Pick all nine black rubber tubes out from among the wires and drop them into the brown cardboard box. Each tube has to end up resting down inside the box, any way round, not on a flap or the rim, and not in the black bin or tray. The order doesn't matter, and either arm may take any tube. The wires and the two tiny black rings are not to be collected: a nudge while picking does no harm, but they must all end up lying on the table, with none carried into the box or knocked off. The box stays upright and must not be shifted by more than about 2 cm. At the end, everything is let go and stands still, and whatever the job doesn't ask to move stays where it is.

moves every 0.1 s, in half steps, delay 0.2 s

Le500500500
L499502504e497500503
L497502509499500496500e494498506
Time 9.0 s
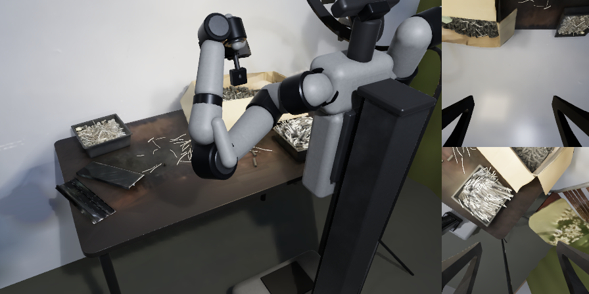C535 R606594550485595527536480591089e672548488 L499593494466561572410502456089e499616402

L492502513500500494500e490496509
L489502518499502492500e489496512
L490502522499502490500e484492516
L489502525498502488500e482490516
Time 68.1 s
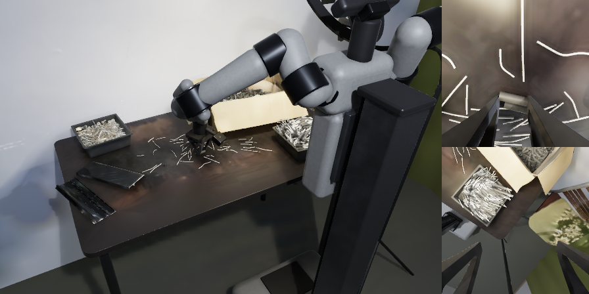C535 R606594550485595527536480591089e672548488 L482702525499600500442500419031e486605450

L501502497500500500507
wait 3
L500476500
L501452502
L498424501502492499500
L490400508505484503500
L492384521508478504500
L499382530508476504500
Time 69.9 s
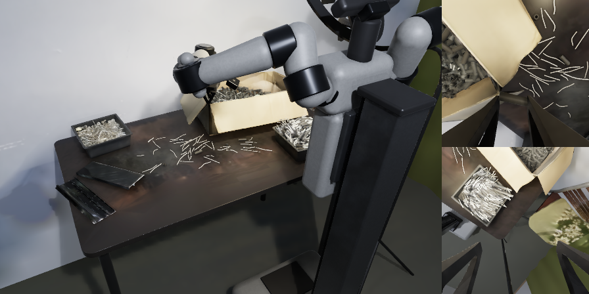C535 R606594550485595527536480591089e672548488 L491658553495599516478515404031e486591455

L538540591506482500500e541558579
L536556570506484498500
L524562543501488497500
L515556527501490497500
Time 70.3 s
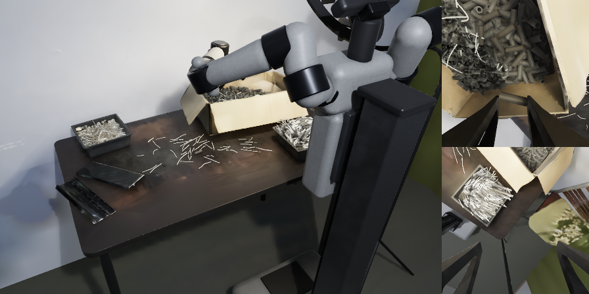C535 R606594550485595527536480591089e672548488 L498661574491597523493522403031e493599472

L504530513502494499518
L500510506502498499518
L499500503500500500511
hold
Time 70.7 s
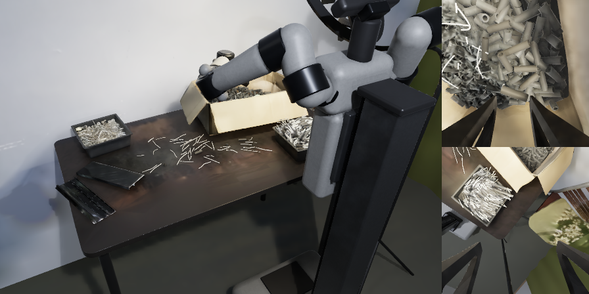C535 R606594550485595527536480591089e672548488 L501670579491597523498523403042e497606477

hold
hold
hold
hold
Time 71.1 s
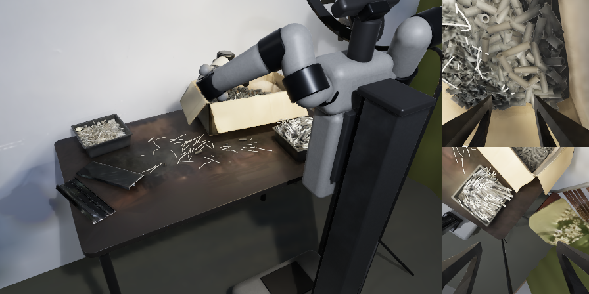C535 R606594550485595527536480591089e672548488 L501671579491597523499523403048e497606477

hold
hold
L494474489499494496478
L491448480500490494478
L478428452499486490488
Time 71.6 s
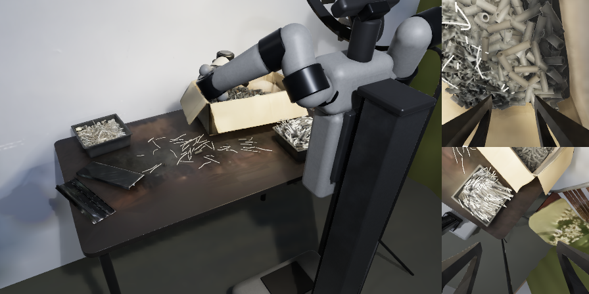C535 R606594550485595527536480591089e672548488 L500671579491597523499523403048e497606477

L463420432498480486500
L446456404494476483500
L438490386493474484500
L439524379492472482500
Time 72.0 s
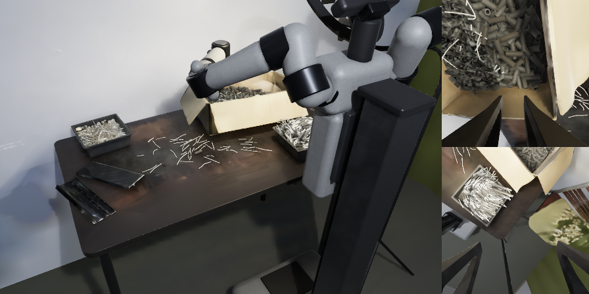C535 R606594550485595527536480591089e672548488 L497657569498598522512522403024e490600467

L442548380491470480500
L448564386493472479500
L449566395493472479500
L455576401493474479500
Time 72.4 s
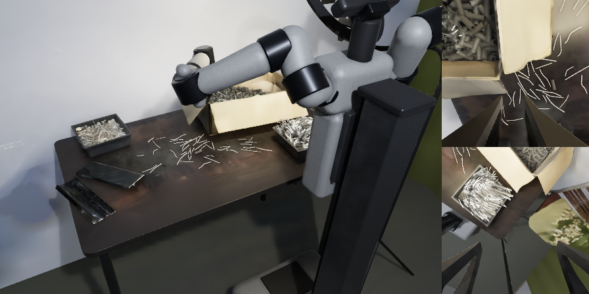C535 R606594550485595527536480591089e672548488 L487659550506598518530516406024e484596451

L461584406494476481500
L476596426494478483500
L483604442494480483500
L501592472498486488500
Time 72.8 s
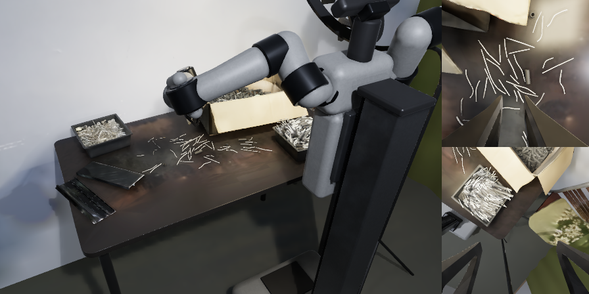C535 R606594550485595527536480591089e672548488 L477675529518597517551506414024e482596437

L518578496499492492500
L525558511501498496500
L521546512
L508524506
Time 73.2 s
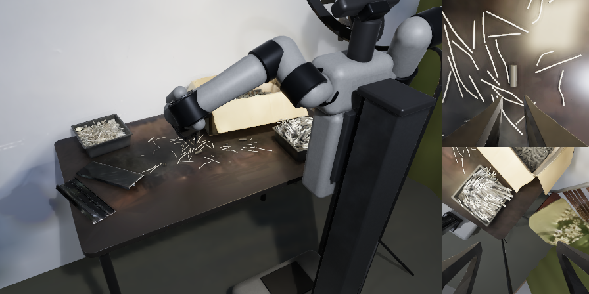C535 R606594550485595527536480591089e672548488 L476693523523596517559500419024e483603436

L504510501
hold
hold
L504510501
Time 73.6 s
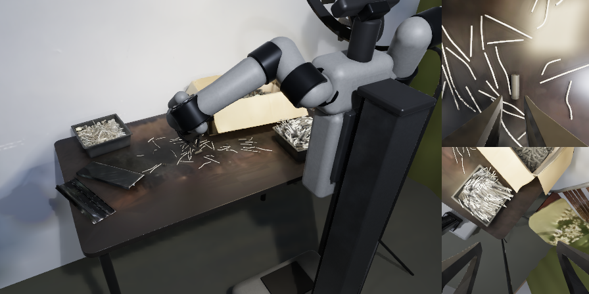C535 R606594550485595527536480591089e672548488 L477697525523596517559500419024e484607438

L508520499
L513524500
L512524498
L509518501
L507514502
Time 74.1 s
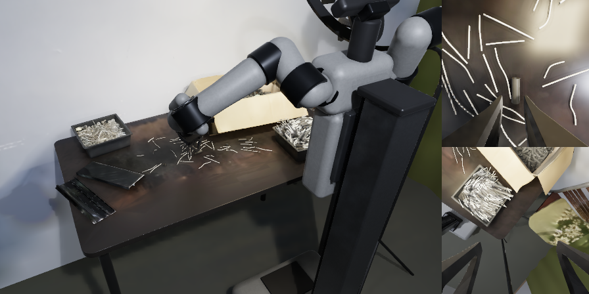C535 R606594550485595527536480591089e672548488 L478699525523596518559501419024e484609438

L507512502
L506510500
L504506499499500498483
L504504499499500498483
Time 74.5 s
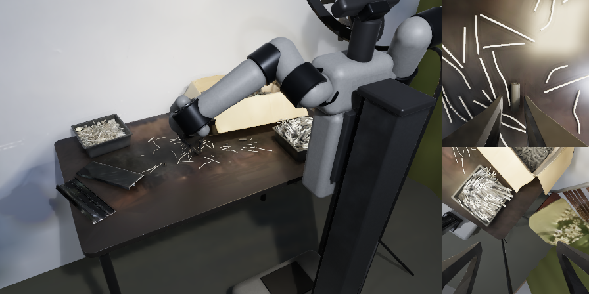C535 R606594550485595527536480591089e672548488 L479701526523596518559501419024e485610439

L504502499499500498493
hold
hold
hold
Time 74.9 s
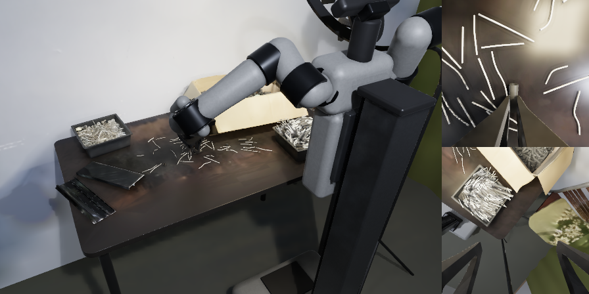C535 R606594550485595527536480591089e672548488 L479702525523596517559501419007e485610439

L496478495
L491456490
L480432485
L476418485
L484444489
L492478494
